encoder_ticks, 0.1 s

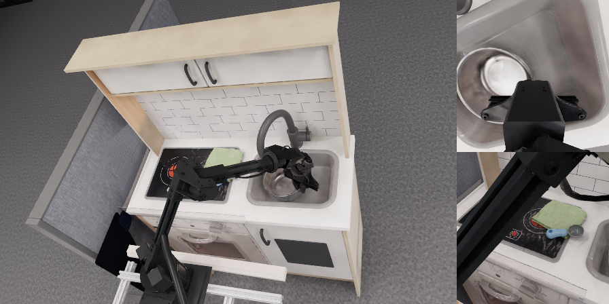R joints -43 44 -10 7 57 -27, 316 -271 -14, 3 9 -100, -35 -93 -10, 5. Camera -183 -507 896, 51 41 -76, 25 -91 -32
1555,2552,1930,2127,2698,1746,5

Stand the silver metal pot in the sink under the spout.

1550,2556,1939,2136,2678,1751,0
